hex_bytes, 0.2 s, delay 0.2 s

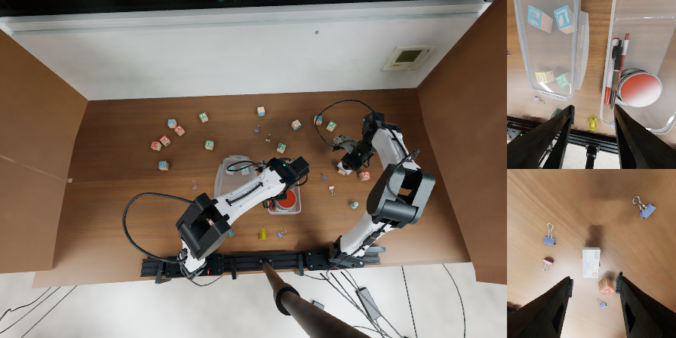R 382 831 349, 0 100 0, 72 0 70, 54. L 48 799 214, -17 98 8, 98 16 8, 50. Camera 918, 0 93 36, 100 0 0

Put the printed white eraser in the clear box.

8008008008008008006C97206CA7F57B286880179A
